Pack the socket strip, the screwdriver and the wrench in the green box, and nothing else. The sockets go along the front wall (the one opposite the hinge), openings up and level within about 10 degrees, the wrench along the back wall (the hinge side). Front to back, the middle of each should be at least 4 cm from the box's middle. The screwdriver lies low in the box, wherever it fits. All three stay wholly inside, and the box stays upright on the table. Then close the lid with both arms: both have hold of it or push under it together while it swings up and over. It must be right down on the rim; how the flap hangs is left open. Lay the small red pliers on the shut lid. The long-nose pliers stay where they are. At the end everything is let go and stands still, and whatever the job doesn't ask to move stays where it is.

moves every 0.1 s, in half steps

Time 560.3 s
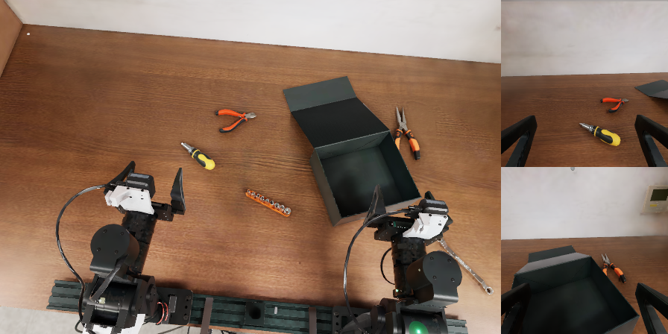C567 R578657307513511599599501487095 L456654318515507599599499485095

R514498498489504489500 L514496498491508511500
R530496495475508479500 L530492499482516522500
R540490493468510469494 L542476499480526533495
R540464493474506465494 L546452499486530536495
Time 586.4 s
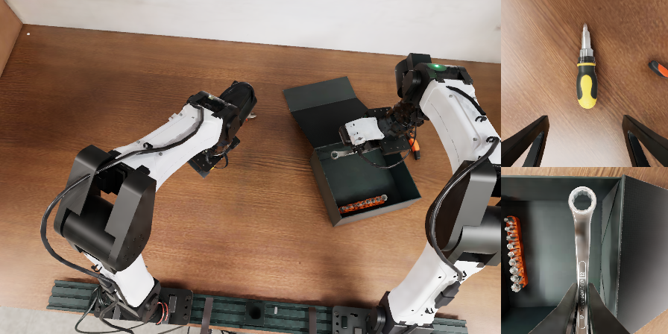C567 R567675338477597500475494597009 L477683336478596519566501575071

R500496502 L495502509
R500496502 L499498508
R500496502 L501494508
R500496502 L503494506
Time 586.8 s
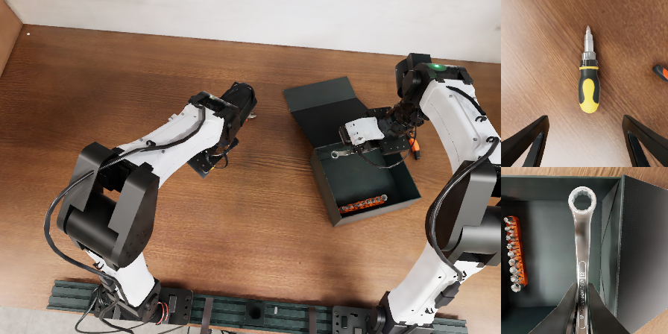C567 R567675338477597500475494597009 L476684336476595518565502576071

R500496502 L505494505
R500496502 L502496504
hold
hold
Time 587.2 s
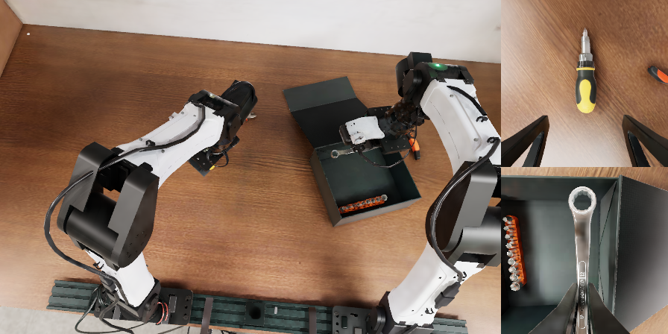C567 R567675339477597501475493596009 L476683337476595519565501576071

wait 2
R494522503 L493526507
R489544505 L486550516
R488568499496498498492 L478576515
R486588480488498499492 L470590499492502503500
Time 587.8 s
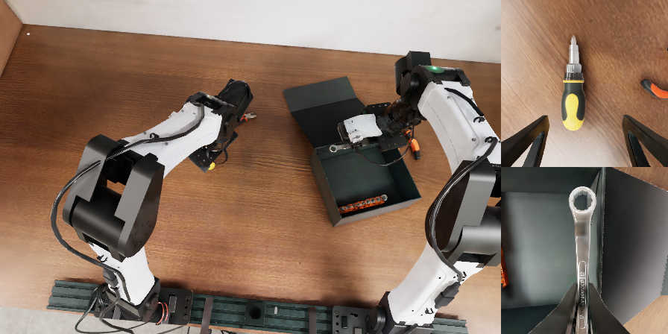C567 R567677343478597508474486596009 L475689343478595523562496578071

R489594473484498500492 L469586490489504505500
R492584469482498500492 L476562485491506505500
R492584469480500500492 L486538482492506503500
R492586469480500500492 L492522481492506503500
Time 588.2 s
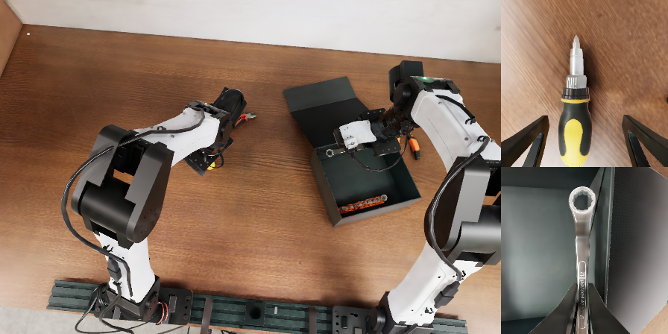C567 R567683343478597510474484595009 L472697343477595521562498578071

R492586469480500500492 L494516483492506503500
R492582467480500500492 L494516483494506503500
R492576467480500500492 L494514483494506501500
R492572467480500500492 L494514483494504503500
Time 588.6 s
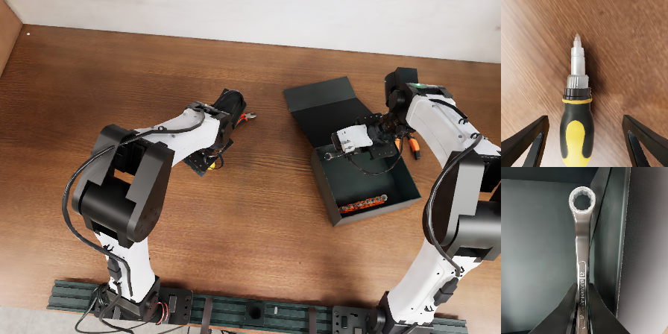C567 R567688344478597509474485595009 L472698343476595520563499578071

R492570467480500500492 L494510485494504501500
R492570465480500500492 L499506492
R492570465480500500492 L499504494
R492566465480500500492
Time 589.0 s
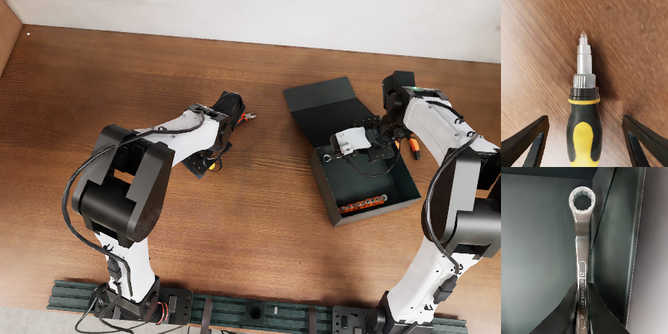C567 R567691344478597509474485595009 L471699341476595519564501577071

R492560465480500500492
R492554465482500500492
R492552465482500500492
R492552465482500500492
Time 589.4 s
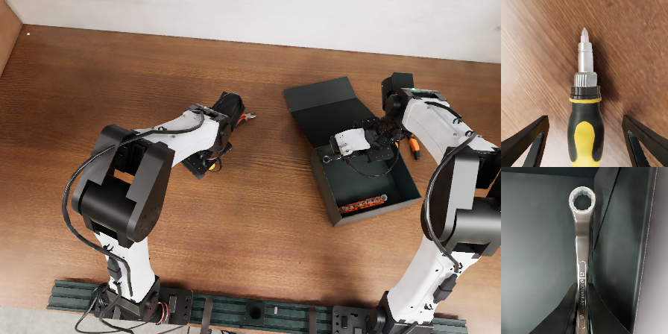C567 R567692343477597508474486595009 L471699341476595518564501577071

R492550467482500500492
R495542472484500500492
R498524482490500499492
R501508492
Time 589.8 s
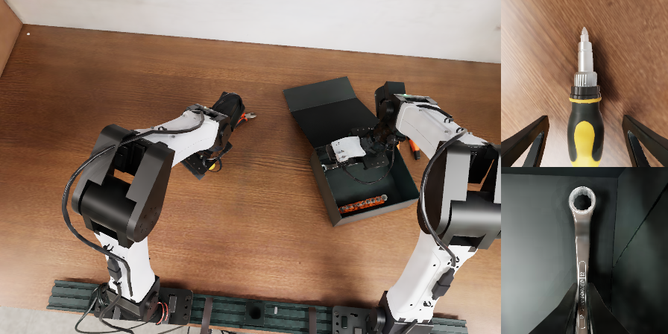C567 R566698340477597501473492596009 L471699341476595518564501577071

hold
hold
R502502500500500500514 L500498500502500500460
R502502500500500500514 L500498500502500500460
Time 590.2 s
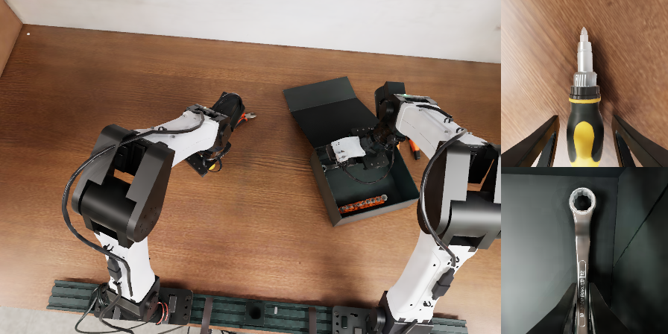C567 R566698340477597501474493596016 L471700341476595519564501577041

R502500498500500500511 L500498500500500500460
L500496502502500500468
L500496502502500500470
L500496502502500500470
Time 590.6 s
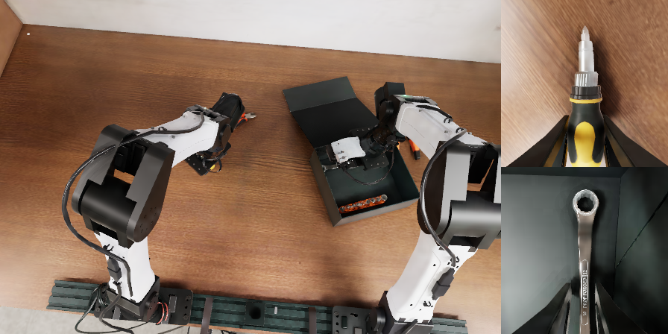C567 R566698339477597501474493596022 L471700341476595518564501577031

L500496502500500500470
R501470510506500499500 L500496502
R502442520510500499500 L500496502
R504414532516500498500 L500496502
R503410544522500497500 L500496502
R503394542524500497500 L500496502
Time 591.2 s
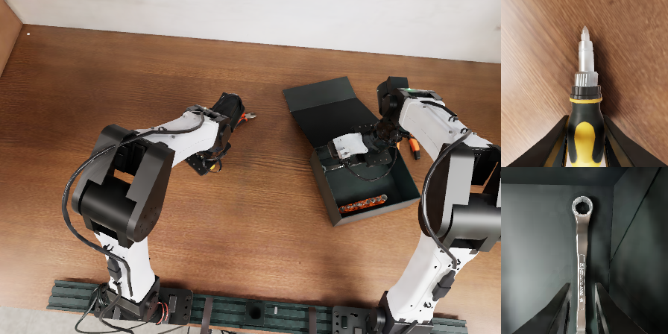C567 R566693340477597500474494596022 L471700341476595518564501577031

R503384528520500498500 L500496502
R501388524518500498500 L502496504
R505364526518502500500 L508452519510500497490
R507342521516504500500 L516408534517500494490
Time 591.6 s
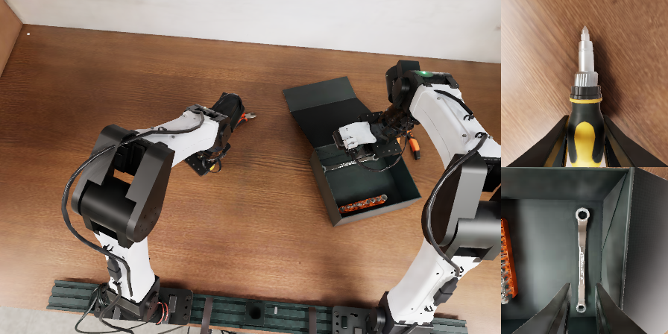C567 R566679339477597499474495596022 L471698340476595517564503577031

R508370531515514506500 L535388538517506490490
R509406541516526512500 L553384536517514488490
R508444531510528515500 L553416520509518491490
R507466529500536520500 L566450516501530494490
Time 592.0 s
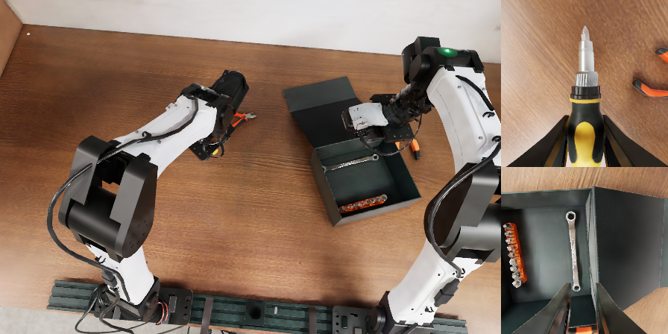C567 R567667342474597504483492598022 L476683344480595523568497574031

R506478532495542525500 L581470523498542496490
R506486538491548527500 L594482529494552499490
R506490536487550530500 L598500525488558501490
R506486538487550530506 L597506517488560501490
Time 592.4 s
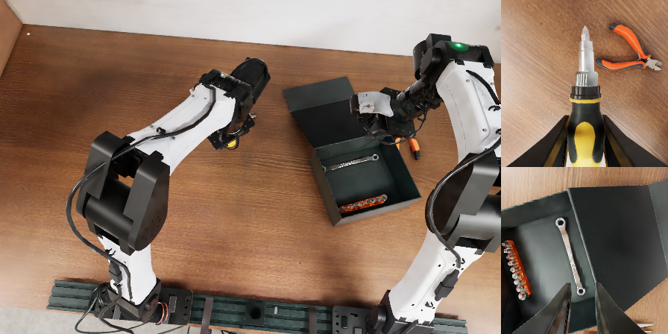C567 R569667346466594503506499600023 L488678348487596524583497556031

R506482538488550532506 L598496515490560501490
R508480537488550532500 L600486513494560499490
R510482537488552532500 L602484512496560498490
R510480537486550532500 L599488507496560498490
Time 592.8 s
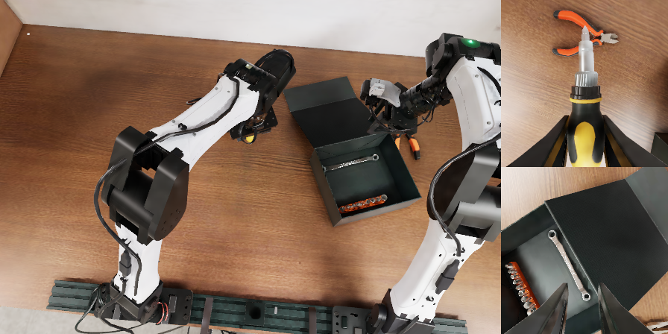C567 R571668349456590504526508596027 L500675350493597524594498534031

R510478537486550532500 L599492503496560498490
R512478537486550532505 L600492496496560498490
R514476535484550534505 L600492492496560500490
R516474534484550534500 L601492486498562498490
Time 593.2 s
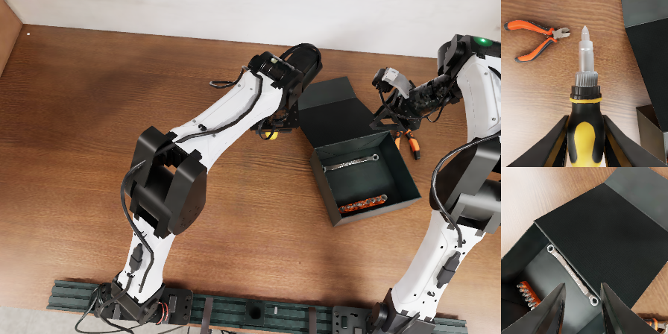C567 R573667352446584506546523585032 L514672350501597524600498506031

R519474538486548534500 L601494484498562498490
R518470536486548534500 L598494479498562498490
R520468536486548534500 L598496479498560498490
R522464536486548536500 L595498473500560498490
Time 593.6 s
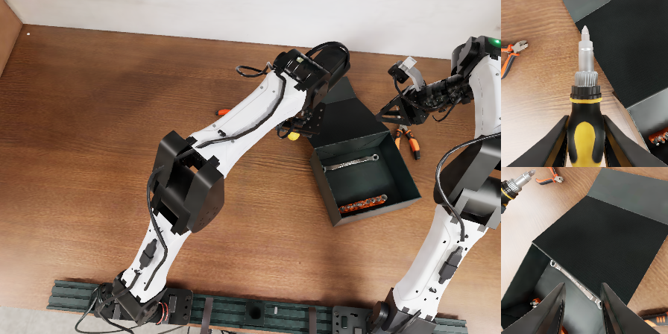C567 R577666356437576513562540567032 L529668347509597522596497473031

R526464535486548536500 L595498469500560498490
R528466535486548538500 L592498463500562498490
R530470533486548538500 L592498461502562496490
R530476533485546540500 L590500457502562496490
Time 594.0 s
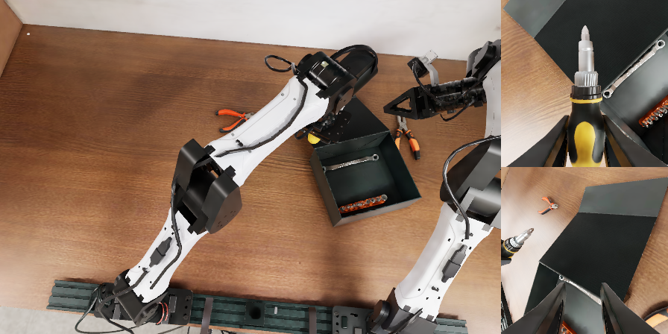C567 R582664359430568521568557546032 L541665343516597520585497447031

R532482533483544540500 L587500454502560496490
R534494532481540541500 L589502451505560493490
R536498532481540541500 L589502449507560491490
R536504530481538541500 L587500448509560489490
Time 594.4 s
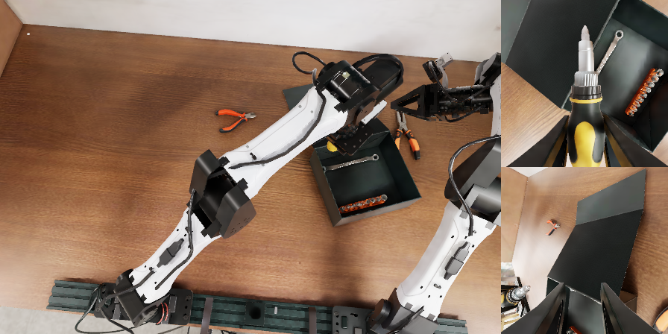C567 R587666362423558527564573523032 L552663336523596518566498425031

R538508530479536541500 L589498449511560487490
R538520530479534541500 L577498439509560491490
R540530530479534541500 L566496430507560493490
R541538525477534541500 L556532447504554500490
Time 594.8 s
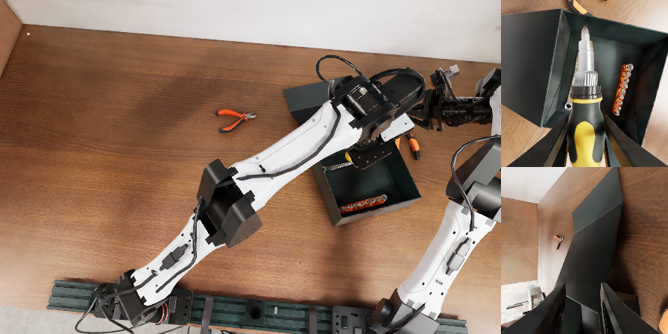C567 R592674365419549532551586500032 L562661328531594515543500410031

R541538525478532539500 L544558465502546504490
R533522522487524530500 L528564481499532506490
R510516519494512521500 L518570484495522509490
R492508517499504512500 L512564484493514509490
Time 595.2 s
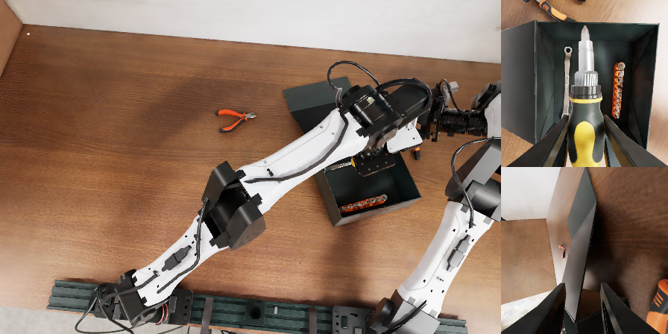C567 R595682366416542535539591484032 L565665326532594513531503405031

R486510516503500508500 L512556484493510507490
R484510514503500508500 L512550484493506505490
R479514512503498508500 L513548486491506505490
R479514508501498508500 L510548485491506505490
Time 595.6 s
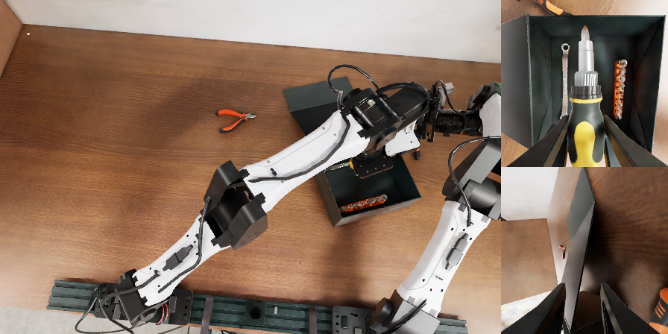C567 R593684366416541534538591484032 L565669326530595511529502404031

R481516506501498508500 L513542486493506505490
R483516506501498506500 L515530486494504501490
R485516506501500506500 L515528488494504501490
R484516504501500508500 L515528488494504501490
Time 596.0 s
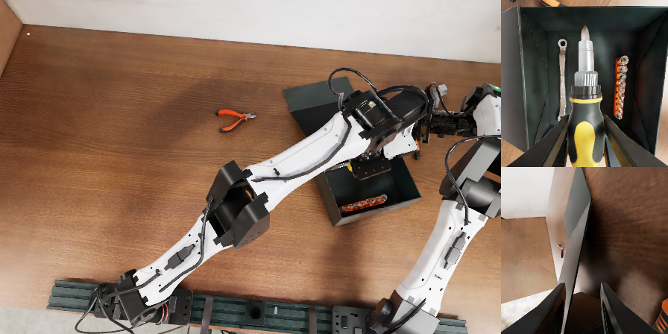C567 R591687366415541533538591483032 L565671326528595510528502404031

R484512504499500508500 L515528488494504501490
R489502505501500506500 L515524488494504501490
R491502507503500506500 L515518488496504498490
R493500507503500506500 L517514488498504496490
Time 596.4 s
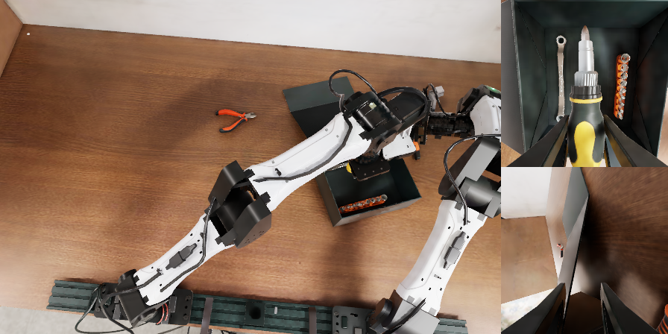C567 R590688366415541532537591482032 L565672326528596510528502404031

R495502507503500506500 L517516488496504498490
R495500507505500505500 L507516487494504501490
R495496509505500505500 L509510491
R497492508506500503500 L509506493
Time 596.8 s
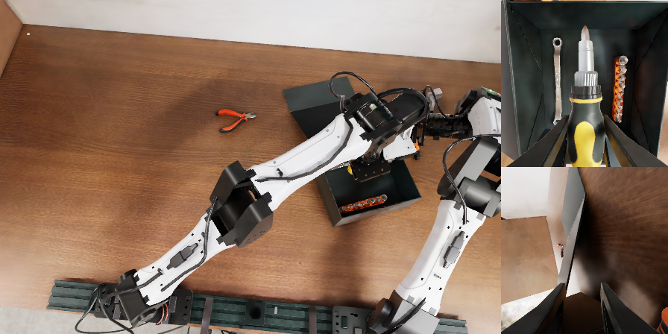C567 R590689366414539532535592481032 L566674325528596508527500404031

R499492508506500501500 L505504495
R501492506 L502506496
R503494506 L498506498
R502496504 L496506498
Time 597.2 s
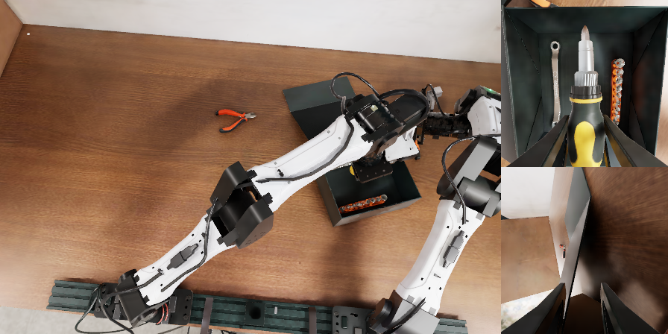C567 R590689367414538533534592483032 L567673325529595507527499404031

L496506500
hold
L500494502
L500494502
L500494502
L500494502
L500494502
L500494502
L500494502
L500494502
L500494502
L500494502
L500494502
L500494502
L498514498
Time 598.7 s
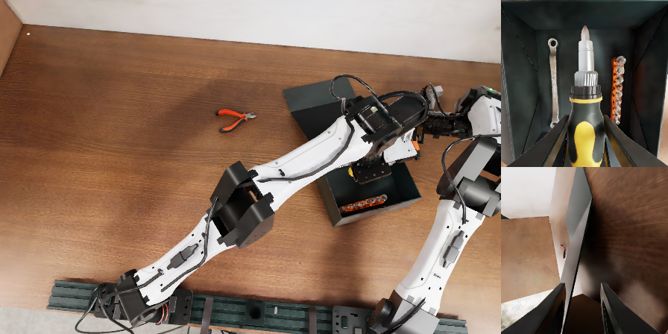C567 R590688367414538533535592484032 L567675325529596507527499404031

L493534495
L485562490
L481560488498500504490
L485546492500502504490
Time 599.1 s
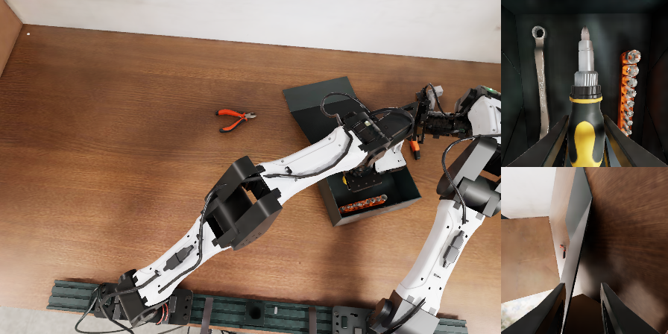C567 R590688367414538533535592484032 L566688324527596506526498404031

L489530493
L496520498
L496520500
L498516500
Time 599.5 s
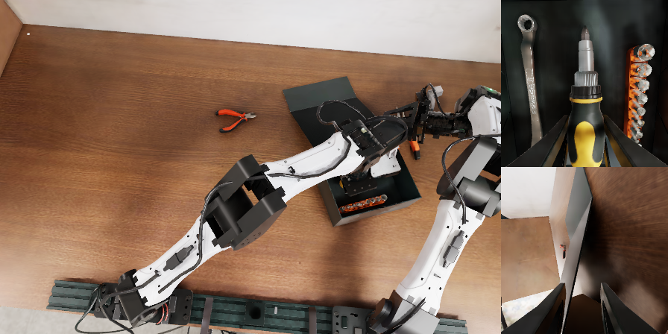C567 R590688367414538533535592484032 L566693324527596506526498403031

L498518500502500500490
L494522499
L492528497
L492528497
